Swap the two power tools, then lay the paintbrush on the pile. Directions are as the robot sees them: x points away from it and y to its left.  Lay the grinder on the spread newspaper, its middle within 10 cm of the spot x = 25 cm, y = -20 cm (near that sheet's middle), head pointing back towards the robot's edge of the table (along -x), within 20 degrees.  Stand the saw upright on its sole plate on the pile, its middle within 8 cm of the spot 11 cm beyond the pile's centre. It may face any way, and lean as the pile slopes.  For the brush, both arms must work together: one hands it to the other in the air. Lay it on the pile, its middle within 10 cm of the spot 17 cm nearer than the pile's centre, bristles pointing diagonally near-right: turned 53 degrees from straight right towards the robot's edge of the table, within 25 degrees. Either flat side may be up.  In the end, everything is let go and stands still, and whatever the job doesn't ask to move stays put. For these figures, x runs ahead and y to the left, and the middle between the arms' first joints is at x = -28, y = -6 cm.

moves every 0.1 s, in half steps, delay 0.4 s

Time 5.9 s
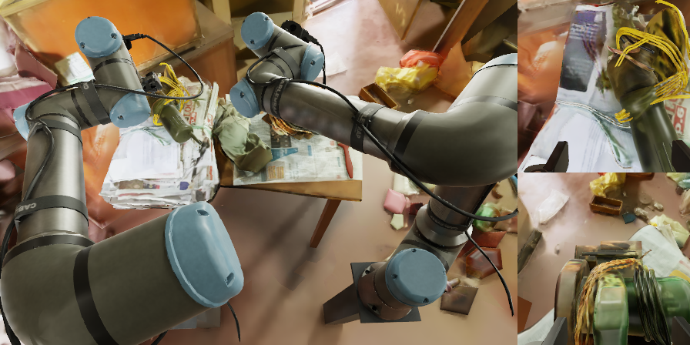C561 R529674435539581543574500432087 L415664403482590539592501540088

L531546520506484503500
L521528511504490503500
L508512503
hold
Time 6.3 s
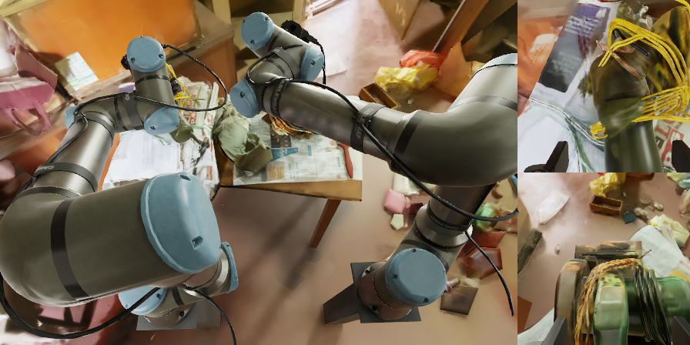C561 R529674435539581543574500432087 L424680413473588540583501556088

hold
hold
hold
R503508506500500500476 L495510505
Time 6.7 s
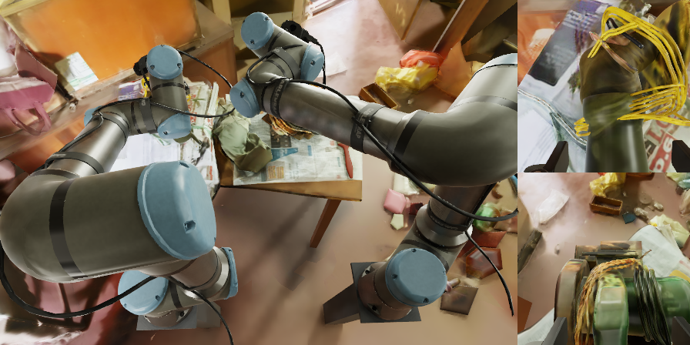C561 R529674435539581543574500432087 L426684414470587540581501559088

R508516513500500500476 L493520509
R512520516500500500478 L490526511
R514522514498502500494 L490528511500498498500
R512522514 L488528511
R510522516 L488526511
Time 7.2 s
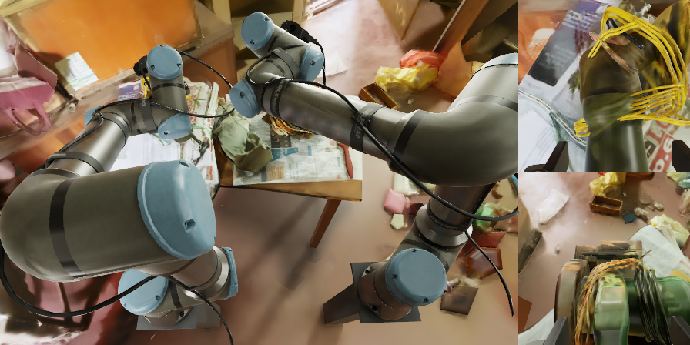C561 R529675436539581543574500432070 L426685415470587540581501559088

R508518513 L490524511
R511518512 L492522511
R511518510 L493522509
R509518507 L493518507
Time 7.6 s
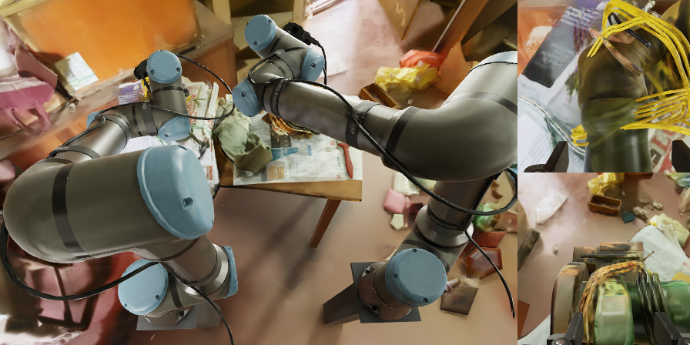C561 R531679439540582542573500432063 L424690417470587540580500560088

R507516505 L493518507
R507516505 L495516507
R507514505 L495516507
R507514505 L495514505
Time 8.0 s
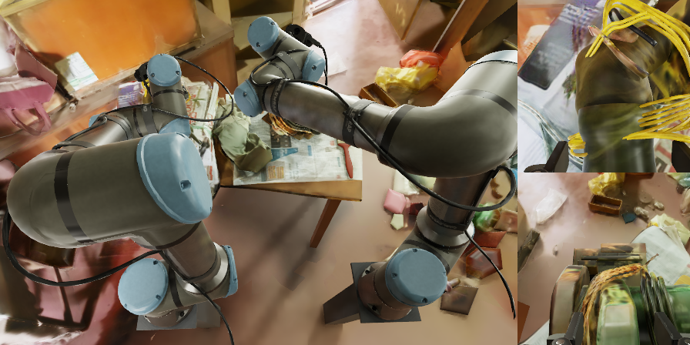C561 R533682441540582542573500432063 L423694418470587540580500560088

R508512503 L495512505
R506512503 L497510506
R506510503 L497508504
R504508503 L497506506
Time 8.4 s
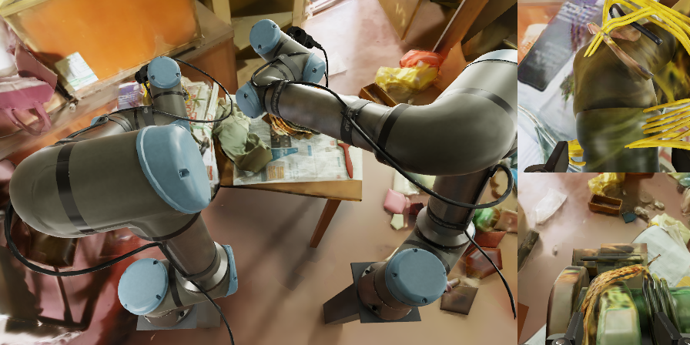C561 R534684442540582542573500432063 L422696420470587540580500560088

R506508503 L495506505
R504508503 L497508504
R504508503 L497506504
R504508501 L497506504
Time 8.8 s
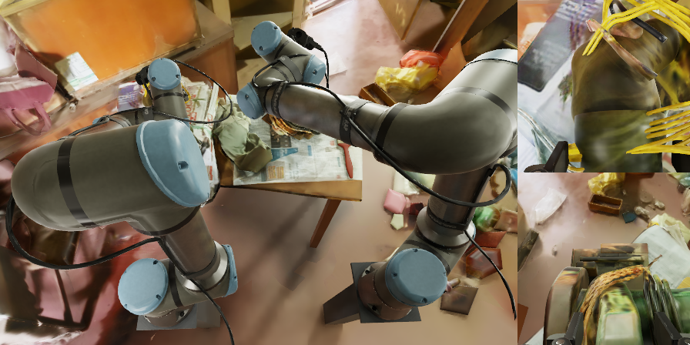C561 R535685442540582542573500432063 L421698420470587540580500560088

R504506501 L497506504
R504506501 L497506504
R504506501 L497506504
R504506503 L497506504
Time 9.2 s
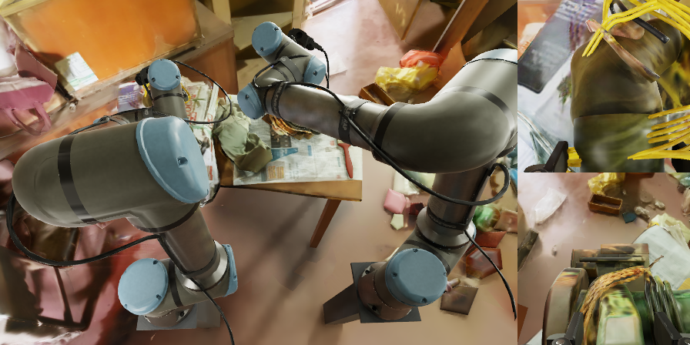C561 R535686443540582542573500432063 L421699421470587540580500560088

R504508501 L497504504
R504508503 L497504504
R504506501 L497504504
R504506503 L497504504
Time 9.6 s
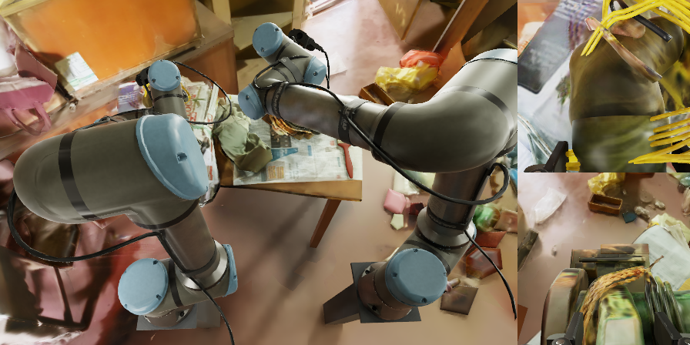C561 R535687443540582542573500432063 L421700421470587540580500560088

R504506501 L497504504
R504506501 L497504504
R502504500 L498502502
hold
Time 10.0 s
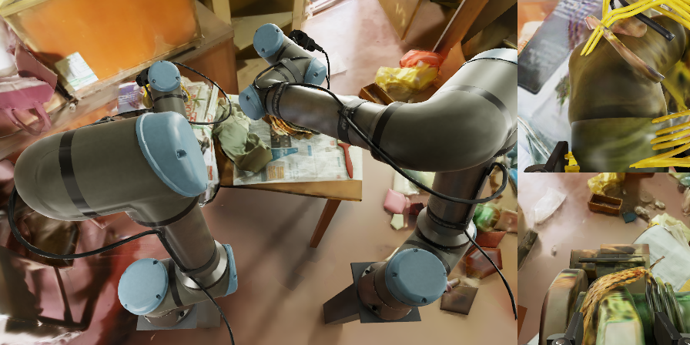C561 R536688444540582542573500432063 L420701421470587539580500560088

R500502500500500500460 L500500502500500500460
R500500500500500500460 L500500502500500500460
R500500500500500500460 L500500502500500500460
R502500500500500500460 L498500500500500502460
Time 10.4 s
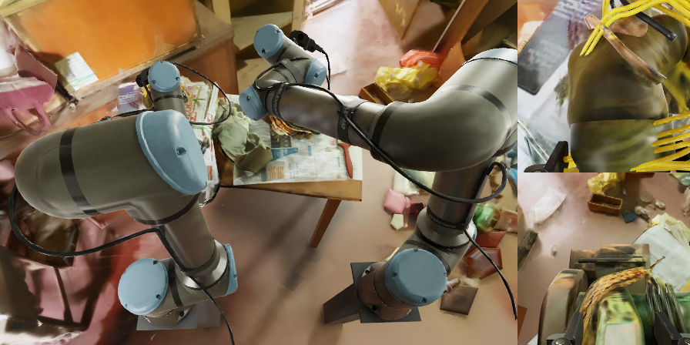C561 R536688444540582542573499432063 L420701422470587540580500560088

R500500500500500502462 L498500500500500502460
R500500500500500502462 L498500500500500500460
R500500500500500500462
hold
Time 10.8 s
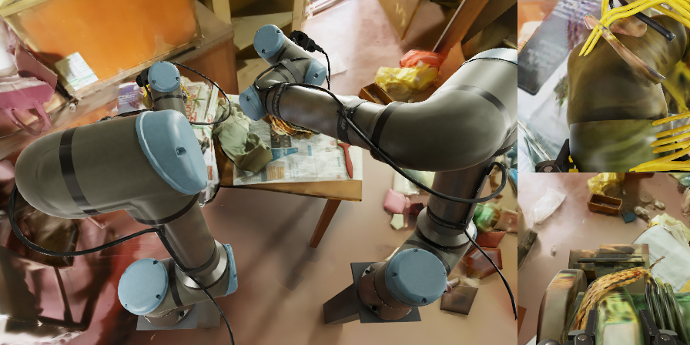C561 R536688444540582542573499432038 L420701422470587540580500560077

hold
hold
hold
hold
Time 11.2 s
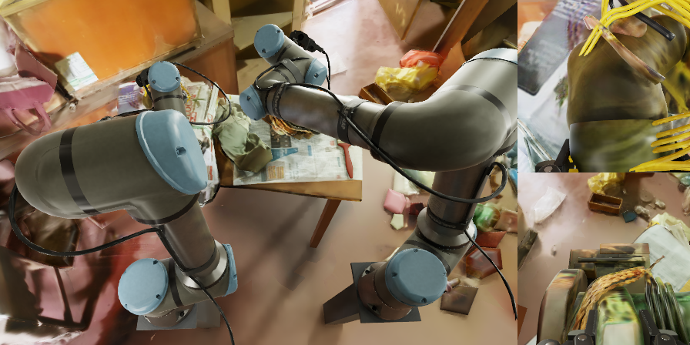C561 R536688444540582542573499431038 L420701422470587540580500560077

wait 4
R500498500 L500498500
hold
R500496500 L500496500
R500496500 L500496500
R500494500 L500494500
R500494500 L500494502
R500492500 L500492502
R500492500 L499492504
R500490502 L499492504
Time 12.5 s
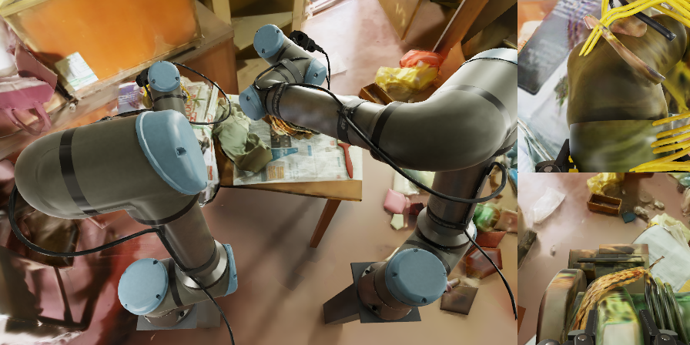C561 R536688444540582541573499432038 L420701422471587539580500560077

R500490502 L499490504
R500490502 L499490504
R500488502 L499488504
R500488502 L497488504
